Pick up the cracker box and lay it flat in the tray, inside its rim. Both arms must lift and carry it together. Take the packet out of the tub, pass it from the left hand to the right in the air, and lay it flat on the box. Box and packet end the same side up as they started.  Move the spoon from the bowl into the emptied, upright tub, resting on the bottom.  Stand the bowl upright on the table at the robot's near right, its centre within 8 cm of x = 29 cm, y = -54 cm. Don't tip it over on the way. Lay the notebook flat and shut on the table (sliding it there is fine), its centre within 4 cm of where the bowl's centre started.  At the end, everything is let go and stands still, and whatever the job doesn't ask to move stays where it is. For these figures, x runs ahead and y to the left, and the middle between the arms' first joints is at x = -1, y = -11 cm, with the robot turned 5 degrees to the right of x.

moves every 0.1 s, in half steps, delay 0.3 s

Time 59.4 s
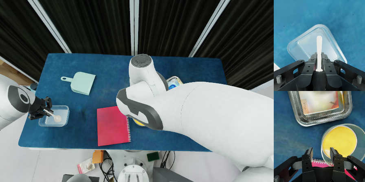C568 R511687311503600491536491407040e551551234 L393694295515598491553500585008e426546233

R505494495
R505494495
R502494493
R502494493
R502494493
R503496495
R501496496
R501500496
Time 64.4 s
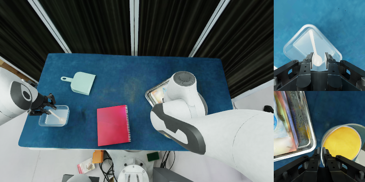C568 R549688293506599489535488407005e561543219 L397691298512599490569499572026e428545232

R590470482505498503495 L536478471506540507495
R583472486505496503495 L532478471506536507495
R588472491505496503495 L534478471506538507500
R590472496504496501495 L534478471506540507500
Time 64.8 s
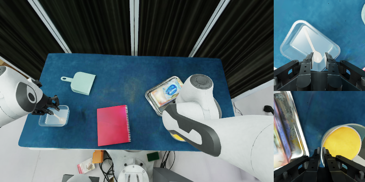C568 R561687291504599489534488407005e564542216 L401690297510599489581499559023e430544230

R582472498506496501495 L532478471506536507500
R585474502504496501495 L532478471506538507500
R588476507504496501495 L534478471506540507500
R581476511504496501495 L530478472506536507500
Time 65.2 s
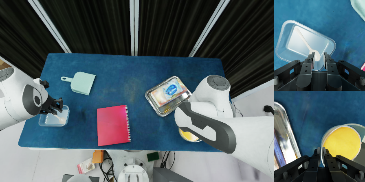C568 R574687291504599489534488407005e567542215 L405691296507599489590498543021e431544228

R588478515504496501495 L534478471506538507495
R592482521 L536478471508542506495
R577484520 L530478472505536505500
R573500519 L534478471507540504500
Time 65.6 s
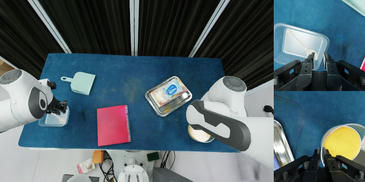C568 R586687290504599490534489406005e569542215 L409691296504599490597498525021e433543227

R566512519 L536478471507544504500
R549530517 L540480472510552506500
R537544516 L544480469510554506500
R522544515 L546480468509554504500
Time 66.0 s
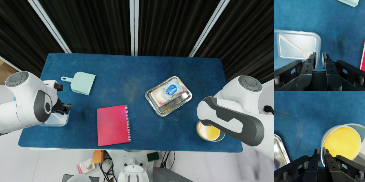C568 R597686292503600491534491406005e571543217 L414691295503600492600498506016e435543225

R514540513 L546480468509554504500
R508522515 L544480471509554502494
R505508511 L544480471509556502494
R500500500500500500495 L500500500500500500500
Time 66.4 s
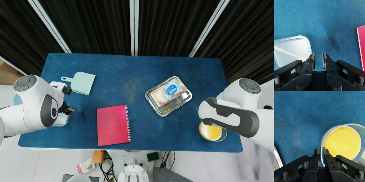C568 R602693292505599491534490407005e573545223 L420691294501600495598498480016e436542223

L500500500500500500505
L494500501500494500506
L499502496498500500505
L499502494
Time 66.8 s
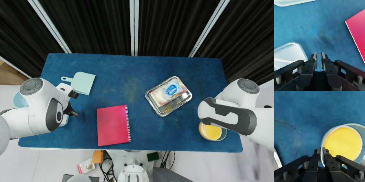C568 R602693293505599491534490407005e573545225 L424691294501600497592499462010e438542222

L500500492
L500500492
L500498492
L500498492
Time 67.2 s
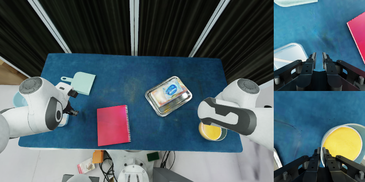C568 R602693293505599491534490407005e573545225 L423691295501600497593498462015e437542222

R500500500500500500539 L506500490500508500500
R500500500500500500539 L512500489500516500500
R500500500500500500539 L521502486502526500500
R500500500500500500527 L529502483504534499500
R500482500500500500514 L537502483506542499495
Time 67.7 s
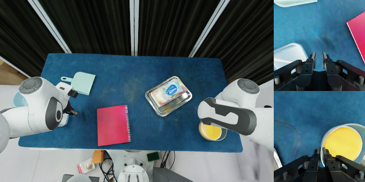C568 R602693293505599491534490407011e573545225 L423691295501600497592498461015e437542223

R500464500 L543500481507546496495
R500432500 L547498480509550496493
R498400499 L549496480509552496500
R480374501500496502500 L548494478509554496490
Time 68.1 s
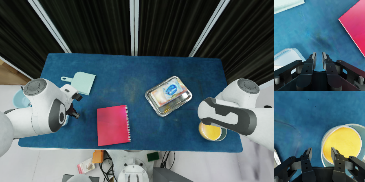C568 R602693293505599491534490407044e573545224 L427693293501600497584498445013e438542223

R464360503503492503500 L548492478509554496492
R418388512507480504500 L546492478509554494493
R381422519510470506500 L546490478509552494500
R346464528508458508500 L544492477509552494500
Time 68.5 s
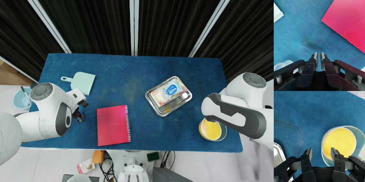C568 R602684294505599491535489407044e572543218 L434694291503600499565497424005e439542223

R325494527506452509500 L542494477509550494500
R317508525507450513500 L536498479509544494499
R318514528510450514500 L533502482509540496499
R320518522512448516495 L527508483507532496499
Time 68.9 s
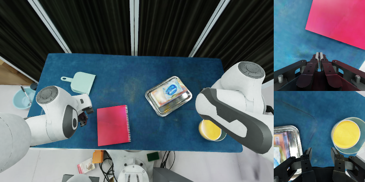C568 R587673300506600496548494413044e569541209 L441695289506600499542496409002e441542223

R325522516511448518495 L523516486505528497499
R325526502511446520486 L516522488504520499499
R325526492509446520491 L508528492502512500499
R327526475509446520491 L501524494502506501499
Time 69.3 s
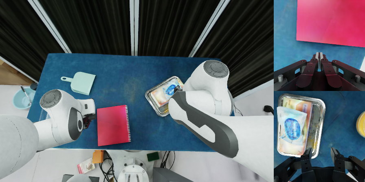C568 R559674305501600502569501428042e565541210 L446696287510600500522498403002e442542223

R328524462510446522500 L499516496
R333524449510446524500 L498508500
R337524441510446524500
R361532446508446523500 L501500504
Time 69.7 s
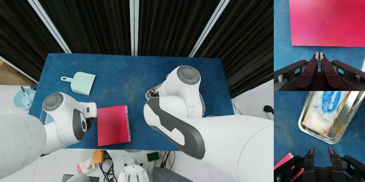C568 R531677305490599506586512450030e560542213 L447699286510599500516498401002e443542226

R381542453507448521500 L501500504
R416556469505454519500
R440564484502458518500
R460572497502462516500
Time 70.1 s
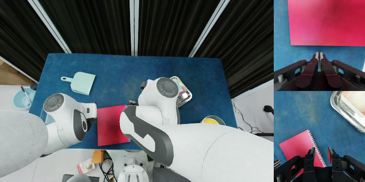C568 R506680296476597505594524476030e555543215 L447700286510599500515499401002e443543227

R469576508502464516500
R476572512502468516500
R483568514499472515500
R485550516499480513500
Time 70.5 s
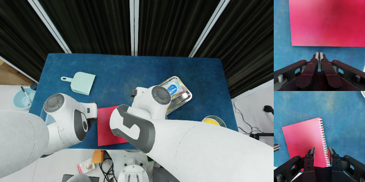C568 R498689291468595500595532498030e550546222 L447700286510599501515500401002e443543227

R485534516501486512500
R482516513500492510500
R482502511502496510500
R483494508502498508500
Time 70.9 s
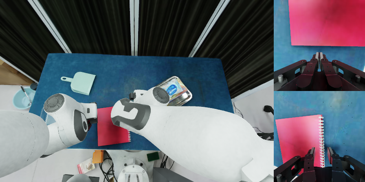C568 R497699291465594495593535510030e547550232 L447700286510600501515499401002e443543227

R485492508502498508500
R487492507502500508500
R487492507502500508500
R491494506501500506500
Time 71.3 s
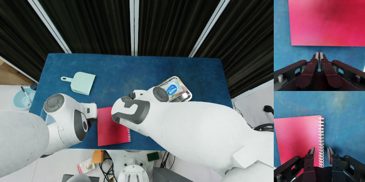C568 R497701291464593494592536513030e547552235 L447700286510600501515499401002e443543227

R495496505
hold
hold
hold
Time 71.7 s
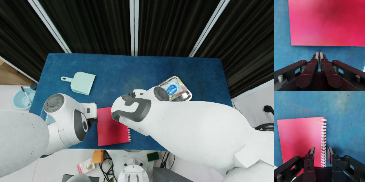C568 R495700292462592495591539513030e547552235 L447700286510600501515499401002e443543227

R497502497
hold
hold
hold
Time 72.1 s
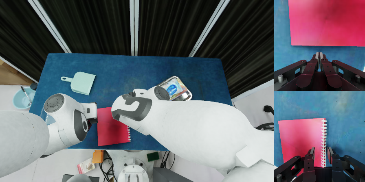C568 R495700292461592495591539513030e547552235 L447700286510600501515499401002e443543227

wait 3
R498502499 L502504500
R496506499 L504510501
R495508497 L505514503
R493512496 L505518503
R493512496 L505520505
R493512498 L508520506
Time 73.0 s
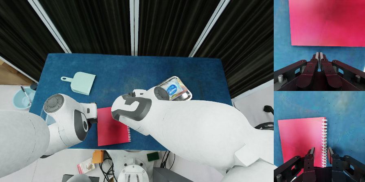C568 R495701292461592494591539513030e547552236 L447700286510599501516500401002e444543228

R496512501 L508520508
R499510504 L508518508
R501510506 L508518508
R503510505 L506516509
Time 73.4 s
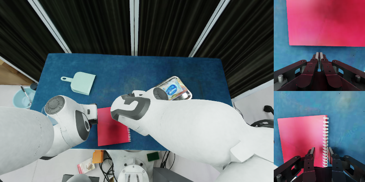C568 R494702291460592493591540513030e547553237 L447702286510600501516500401002e444544230

R503510505 L506516509
R503510505 L505514511
R504508507 L505512511
R504506507 L505510511
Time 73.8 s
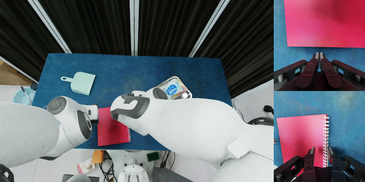C568 R493703291460591493591541513030e546554238 L447704285510600501515500401002e445545233

R504506507 L502508510
R504504507 L502506510
R504504507 L502504510
R503502505 L502504510
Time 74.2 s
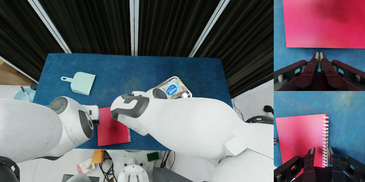C568 R493704291460591493591541513030e546554238 L448705286509600501515500401002e446545235

L502504508
L501504506
hold
hold
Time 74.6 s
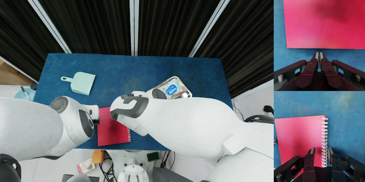C568 R494704291461592494591539513030e546554239 L448706286510600501515500401002e446546235

hold
hold
hold
hold
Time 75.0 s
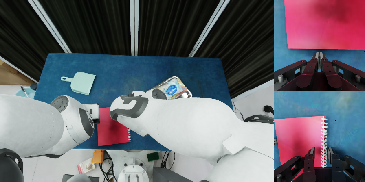C568 R494704292461592495591539513030e546554239 L448706287510600501515499401002e446546237

R500502498 L506498499
R500504498 L513500501
R500504498 L519500502
R500504500 L523502503
L526502504
L528502503
L530504503
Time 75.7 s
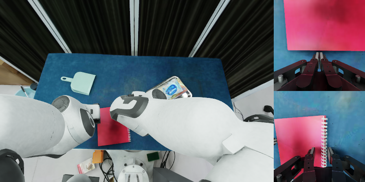C568 R494705291461592495591539513030e546554239 L449706287510599501515499401002e446546237

L532504503
L536504504
L536504504
R495500497 L540504504
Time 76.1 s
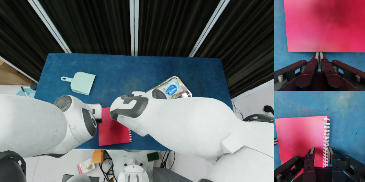C568 R494705291461592495591539513030e546555239 L452706287510599501513500401002e447546237

R488500495 L545502505
R480500493 L544502504
R471500491 L544502504
R466496488 L542500504
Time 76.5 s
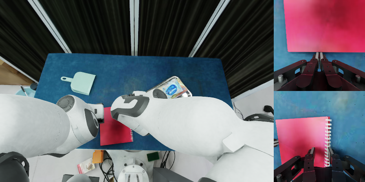C568 R495705292462592495591539513030e546555239 L453706288510599502514500401002e448546237

R464494486 L544498504
R464482486 L542488502
R464470486 L542476502
R464450486 L542456502
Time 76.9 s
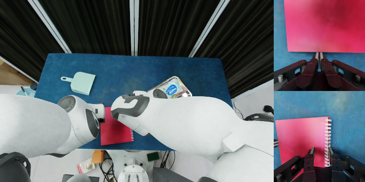C568 R495705293462592496591538513030e546555239 L454706288509600502515501401002e448547237

R463432484 L539438501
R463432484 L540438496
R464438478495496503500 L539444492499498494499
R466448471493496504500 L542454486
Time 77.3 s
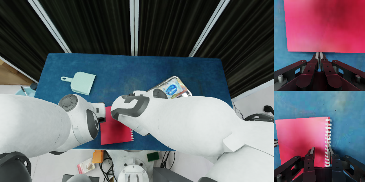C568 R495705293462593497592538512030e546554239 L454706289508600501514500401002e448546236

R467460465492496502500 L543464481
R468464463492496502500 L543470483
R466466463492496502500 L541474484
R467464465492496502500 L542474486
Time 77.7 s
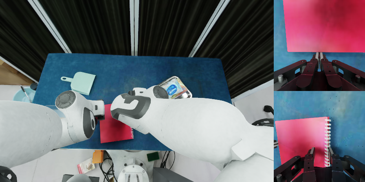C568 R495701296462592498592538513030e547553237 L454702291508600502515500401002e446545232

R467464465492496502500 L542474486
R467464465494496501500 L542472486
R476462471494490501500 L551472483499494496499
R486462477494484501500 L562470483499488496499
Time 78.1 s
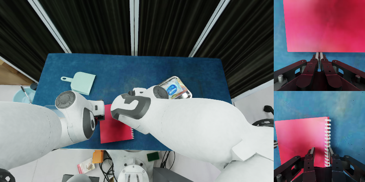C568 R495701295462592497592538513030e547553237 L454702290509600501515500401002e446544232

R499460486492474502500 L577466479499478496499
R510458491493468504500 L589464478499472496499
R518456500493464504500 L602462479501468498499
R523456503493460504500 L607462482503466497499
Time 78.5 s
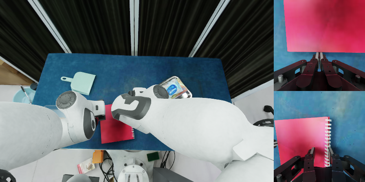C568 R496701296463593496591537516030e548553237 L455702290509600501519499402002e447544231

R527460502493460504500 L612462485503466497499
R529462499493462504500 L613464489506466499499
R527468493493466504500 L610468496506470499499
R524474488492470502500 L603470501508474498499
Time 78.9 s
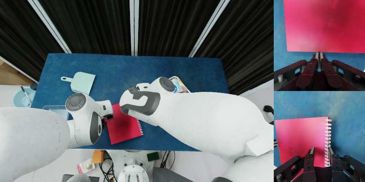C568 R504700299464593490588537530030e551552237 L464701287509600500534497406002e449544230

R509478479492478502500 L582472507508484498499
R504486476492480500500 L573478513508488498499
R500492475490482500500 L566484517508490498499
R498494474490486500500 L561488520508490498499
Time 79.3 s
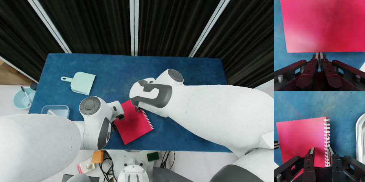C568 R512698304465593486582537542030e554552238 L476701284508600501548497412002e451544229

R494502475490488500500 L555496522508492498499
R489508474489490499500 L551502522508494498499
R487514474489490499500 L547508523508496498499
R486514475489492499500 L547510523508496498499
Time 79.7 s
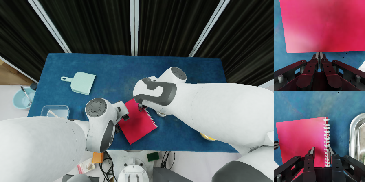C568 R516698305466593485580537547030e555553239 L480700283508600501552497415002e452544228

R484516475489492499500 L545510524506496499499
R482516478489494499500 L545510524505498497499
R482512478491494498500 L543504524507498496499
R482506478492494500500 L541498525507498496499
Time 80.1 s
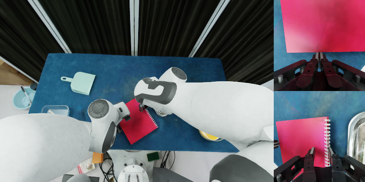C568 R517700305466593484579537549030e555554241 L481703283507600502553498415002e454545231

R480500476492494500500 L540492527507498496499
R480496476492494500500 L538488528507498496499
R480494476494496499500 L538486528507498496499
R477494475492496500500 L537486526507498496499
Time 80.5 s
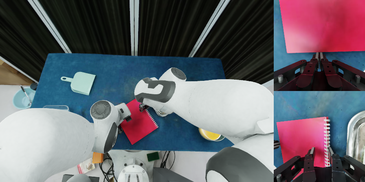C568 R517702305466592483579538549030e555555243 L482705283507600502553498415002e456547234

R479494474492496500500 L537486526507498496499
R479494474492496500500 L537486526507498496499
R479494474492496500500 L537486526507498496499
R492496483492496500500 L528490520507498496499
R502498493492496500500 L520494514507498496499
R512488497492494500500 L510498506507498496499
R516480500491494498500 L498502499505500497499
R516450496491494498540 L495502497
R513422495493496498540 L493502498
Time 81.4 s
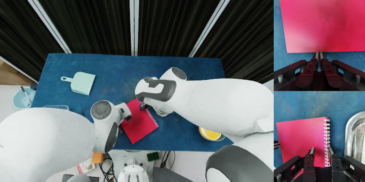C568 R518703306466592483579538549030e555555243 L482705283507600502554498416002e456547235

R514422490495498495540 L491502496
R517402486497500495540 L495502497
R520390481496500493529 L500504500
R523390476494500493516 L502504501
